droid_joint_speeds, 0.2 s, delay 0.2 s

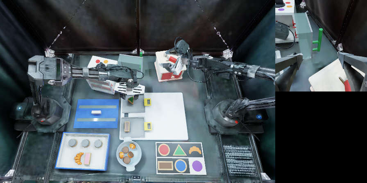R joints -43 -18 49 -67 -14 55, 244 -136 207, 43 78 -45, 89 -44 9, 61. L joints 13 26 1 1 64 -73, 89 43 51, 0 2 -100, 9 100 2, 42. Camera -255 -14 878, 42 1 -91, 1 -100 -1

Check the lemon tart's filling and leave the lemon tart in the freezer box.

[0.32, 0.01, -0.15, 0.09, 0.24, 0.03, 0.01, -0.19, -0.13, 0.08, 0.00, 0.04, -0.18, 0.17]
